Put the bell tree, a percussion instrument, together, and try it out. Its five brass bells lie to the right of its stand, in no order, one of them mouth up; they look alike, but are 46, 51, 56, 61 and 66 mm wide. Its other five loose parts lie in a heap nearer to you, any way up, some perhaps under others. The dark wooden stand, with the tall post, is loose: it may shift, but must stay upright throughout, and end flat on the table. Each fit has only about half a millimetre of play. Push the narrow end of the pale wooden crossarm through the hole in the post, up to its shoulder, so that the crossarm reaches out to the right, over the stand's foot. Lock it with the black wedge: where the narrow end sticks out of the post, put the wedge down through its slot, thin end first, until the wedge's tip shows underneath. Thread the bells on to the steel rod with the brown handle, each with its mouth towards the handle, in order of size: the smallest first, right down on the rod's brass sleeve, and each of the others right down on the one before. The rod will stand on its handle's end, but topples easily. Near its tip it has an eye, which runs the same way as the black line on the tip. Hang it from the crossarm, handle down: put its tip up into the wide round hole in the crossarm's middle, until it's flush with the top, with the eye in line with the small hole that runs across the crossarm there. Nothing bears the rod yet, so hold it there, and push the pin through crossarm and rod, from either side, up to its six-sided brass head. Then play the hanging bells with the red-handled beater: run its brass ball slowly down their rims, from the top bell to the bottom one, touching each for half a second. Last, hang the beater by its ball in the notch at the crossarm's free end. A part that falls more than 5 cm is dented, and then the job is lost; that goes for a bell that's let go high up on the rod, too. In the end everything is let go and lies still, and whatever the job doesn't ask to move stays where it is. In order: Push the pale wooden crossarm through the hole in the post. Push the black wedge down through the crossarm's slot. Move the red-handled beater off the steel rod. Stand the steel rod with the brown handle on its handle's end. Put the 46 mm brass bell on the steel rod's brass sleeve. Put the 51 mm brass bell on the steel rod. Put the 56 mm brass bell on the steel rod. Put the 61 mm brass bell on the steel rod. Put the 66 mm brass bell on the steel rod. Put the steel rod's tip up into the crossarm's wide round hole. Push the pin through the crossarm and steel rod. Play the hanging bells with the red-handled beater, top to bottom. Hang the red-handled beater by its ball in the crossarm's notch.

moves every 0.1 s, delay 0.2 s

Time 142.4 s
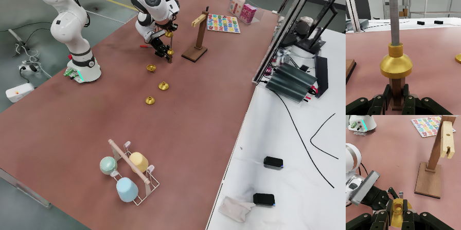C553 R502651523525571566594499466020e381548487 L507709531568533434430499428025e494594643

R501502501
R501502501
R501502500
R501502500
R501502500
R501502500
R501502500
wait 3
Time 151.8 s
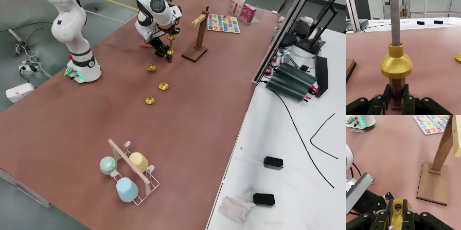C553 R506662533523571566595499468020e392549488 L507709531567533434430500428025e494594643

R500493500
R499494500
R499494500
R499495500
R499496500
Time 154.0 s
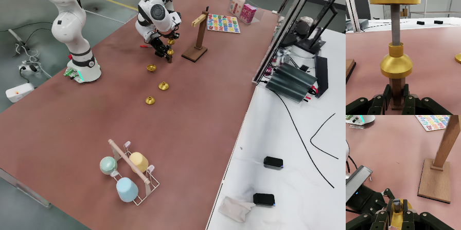C553 R506672533523571567595499469020e399551488 L507710531567533434430500429025e494594643

R504529501
R504528501
R504526501
R504526501
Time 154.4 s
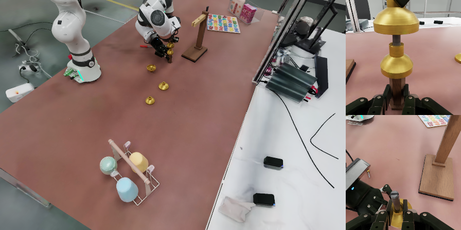C553 R506677533523571567595499469020e403552488 L507710531567533434430500429025e494594643

R504526501
R504526501
R504526501
R503525501
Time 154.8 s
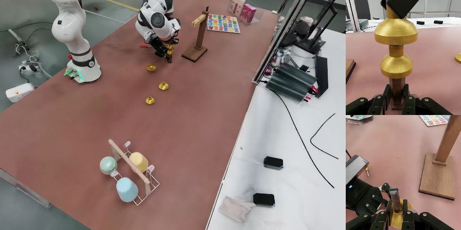C553 R506679533523571567595499469020e405553488 L507710531567533434430500429025e494594643

R503522501
R503520501
R503518501
R503518501
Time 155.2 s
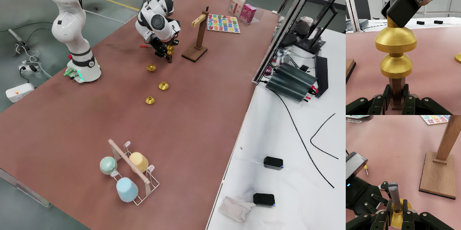C553 R506681533523571567595499469020e406553488 L507710531567533434430500429025e494594643

R503517501
R502516500
R502511500
R502505500
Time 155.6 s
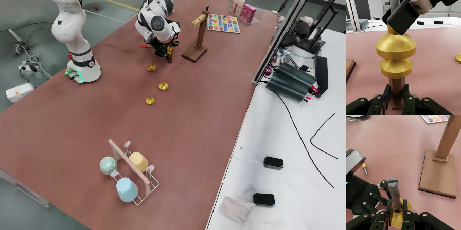C553 R506684533524571566595498468020e408554488 L507710531567533434430499428025e494594643

R501502500
R501502500
R501502500
R501502500
R501502500
R501502500
R501502500
R501502500
R501502500
R501502500
R500501500
R499500500
R499500500500500500520
R499500500500500500520
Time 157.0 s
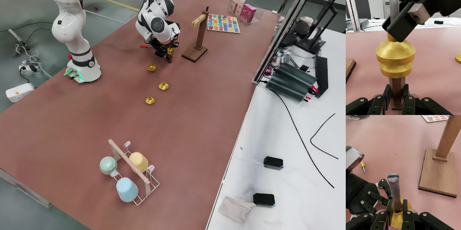C553 R507685534524571566595498468020e409554488 L507710531567533434430499428025e494594643

R499500500500500500520
R499499501501500500514
R501494501
R501492501
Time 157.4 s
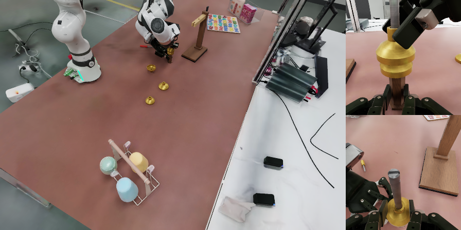C553 R506687533524571566595498468040e410555489 L507710531567533434430499428025e494594643

R500492500
R500493500
R499493500
R499494500
R498494500
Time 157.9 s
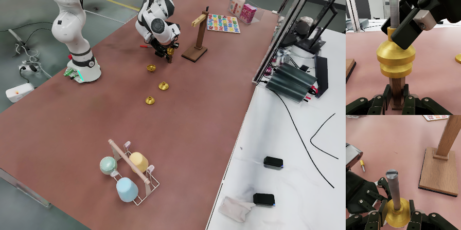C553 R507687534524571566595498468040e410555489 L507710531567533434430499428025e494594643

R496490495
R494486491
R489477479
R483471468
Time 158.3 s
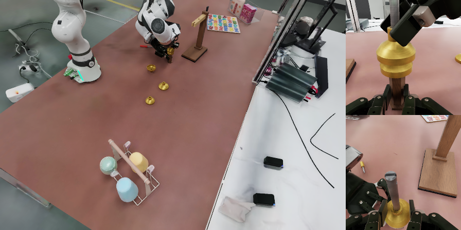C553 R508685533524570567595498468040e409554488 L507710531567533434430499428025e494594643

R476475457498500502500
R471481451498501503500
R469488450498501503500
R469498451498502503500
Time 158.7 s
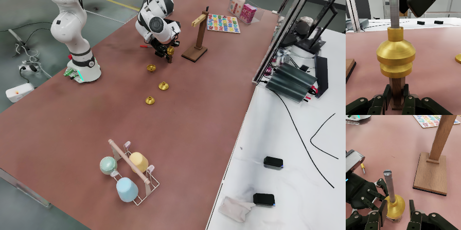C553 R507677524527568568594496467040e403552486 L507710531567533434430499428025e494594643

R470506452497502503500
R471512452497502503500
R475512464497500503500
R476512463498500503500
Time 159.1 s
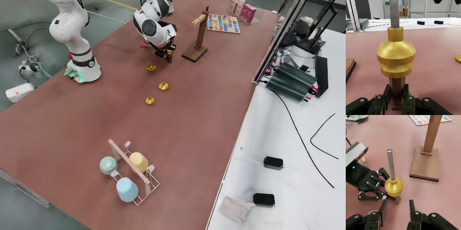C553 R502676509530569566592497462040e397550484 L507710531567533434430499428025e494594643

R476511462498500502500
R475512456498500502500
R477510464
R477511463498500502500
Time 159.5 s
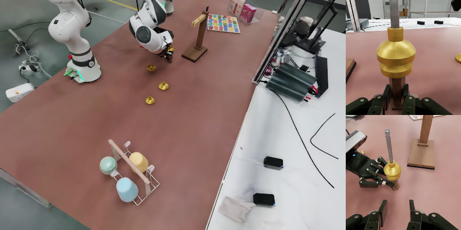C553 R498679498531569565591498459040e396550481 L507710531567533434430499428025e494594643

R476512462498500502500
R475514458497501502500
R477512465498500503500
R477513464498500503500
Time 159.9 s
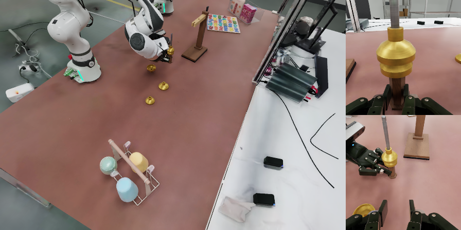C553 R494681487534569564589497455040e395550479 L507710531567533434430499428025e494594643

R477514462498500503500
R476517458498500503500
R478517466499499503500
R478519464499499503500
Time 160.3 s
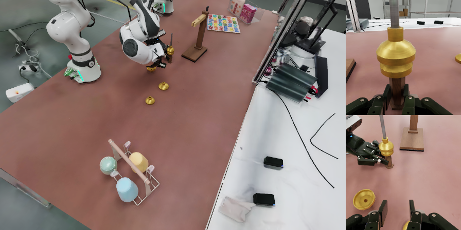C553 R491682476537569562588497452040e395550477 L507710531567533434430499428025e494594643

R478521462499499504500
R478523457498500504500
R482520464499499504500
R483520462499499504500
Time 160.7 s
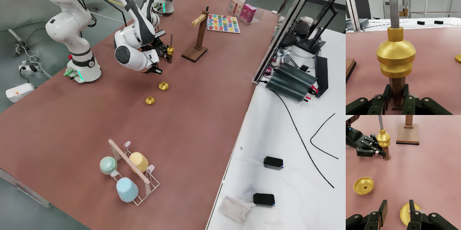C553 R486685465539569561586497449040e395550474 L507710531567533434430499428025e494594643

R484520459499499504500
R483521454499500504500
R485520461499499504500
R484521461499499504500
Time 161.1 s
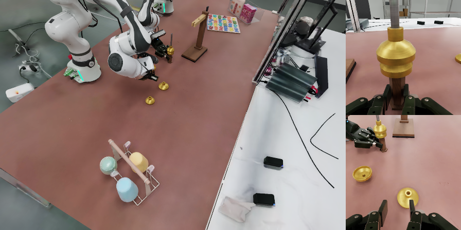C553 R482687454541569560584496446040e397551471 L507710531567533434430499428025e494594643

R484521463499499505500
R484520464499498505500
R485519466499498505500
R486518471500498504500
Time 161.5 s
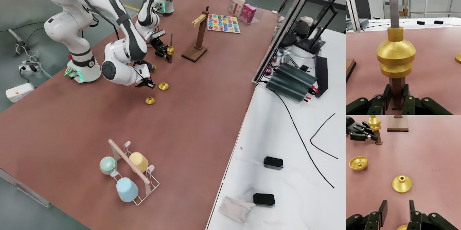C553 R479689444543569558582497443040e399553467 L507710531567533434430499428025e494594643

R487517476500497504500
R487517480499497504500
R488516483499497505500
R488515485499497505500
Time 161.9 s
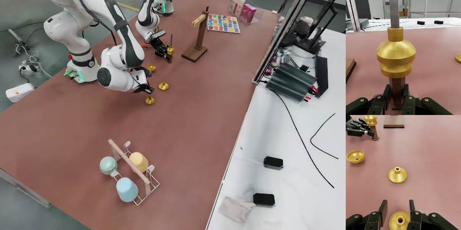C553 R478691437545568558581497441040e401554464 L507710531567533434430499428025e494594643

R489514486499496505500
R488514486499496504500
R488514486500497504500
R488514489500497504500
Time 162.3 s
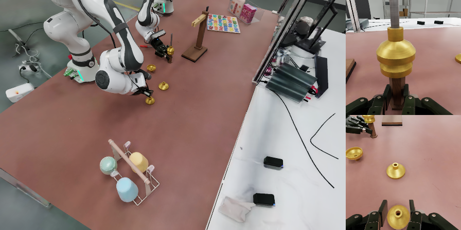C553 R477692434545569557580497441040e402555462 L507710531567533434430499428025e494594643

R489513491500496505500
R490513494499496505500
R491512495499496505500
R491512496499496504500
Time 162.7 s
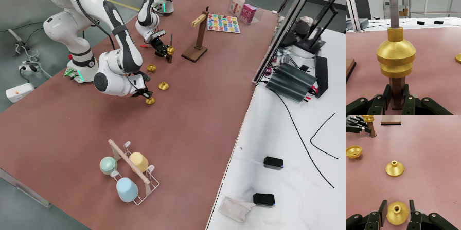C553 R477692432545568557580497440040e403556461 L507710531567533434430499428025e494594643

R490512496499496504500
R492511496499497504500
R495508497500498503500
R499504499
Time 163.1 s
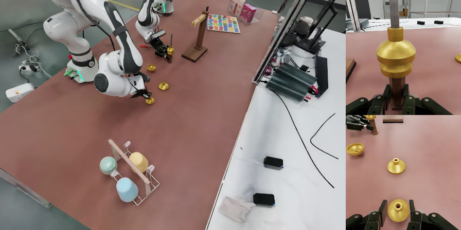C553 R475694431542570558582498442040e404556461 L507710531567533434430499428025e494594643

hold
R501499501
R501498502
R500497502
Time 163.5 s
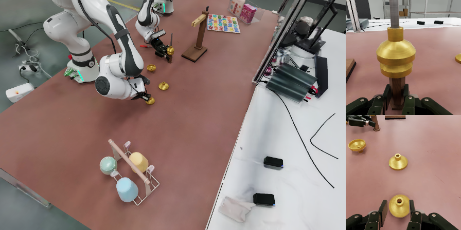C553 R474696431541570558582500443040e405557459 L507710531567533434430499428025e494594643

R500497502
R500497501
R500497501
R500497501
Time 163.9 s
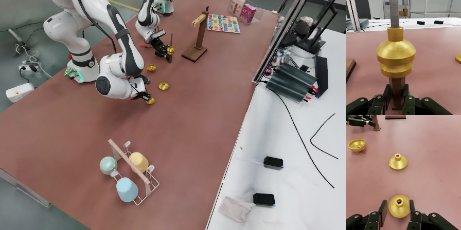C553 R474696431540570558583500444040e406557460 L507710531567533434430499428025e494594643

R500497501
R500497501
R502508506
R505517510
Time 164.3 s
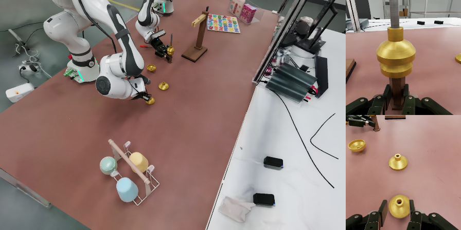C553 R474696431540570558582500443040e406557460 L507710531567533434430499428025e494594643

R506524512
R507527512
R508529510
R508529507
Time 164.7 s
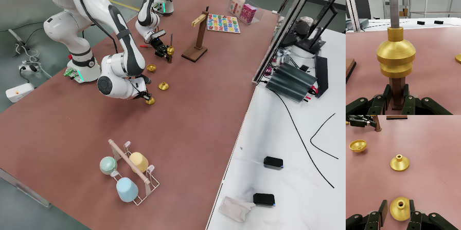C553 R475698434539570560583501444040e407558460 L507710531567533434430499428025e494594643

R508526505498501498500
R508524504498501497500
R509522503498501497500
R508518501498502497500
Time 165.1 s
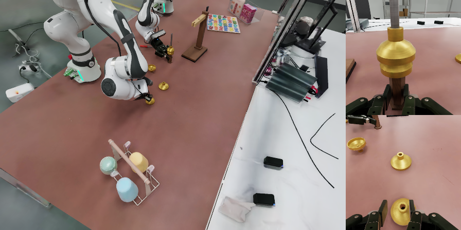C553 R475702436538571560583503444040e410559459 L507710531567533434430499428025e494594643

R508518500498502497500
R509518500498502497500
R509518500498501497500
R508517500498501497500
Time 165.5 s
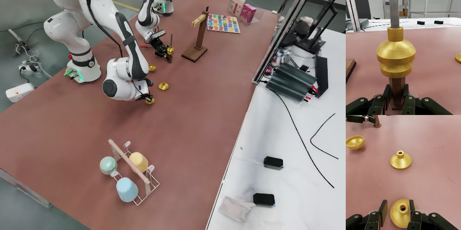C553 R476704437538570560583503444040e411560458 L507710531567533434430499428025e494594643

R508516499498501497500e506507491
R508514498498501497500e505506491
R508513497498502497500
R506512496498502497500
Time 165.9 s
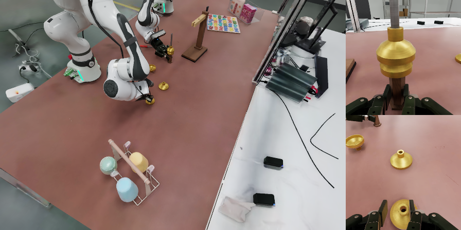C553 R477706438538571560583503445040e412561458 L507710531567533434430499428025e494594643

R505511495499502497500
R504510497499502497460
R502508498500501498460
R502504498500500499460
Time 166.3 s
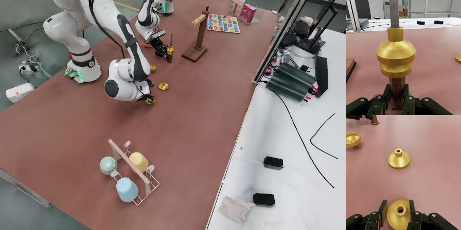C553 R478708438540571559582501443040e412561457 L507710531567533434430499428025e494594643

R502501499500500499477
R502500500499500500480
R501500500499500500480
R501501500499500500480
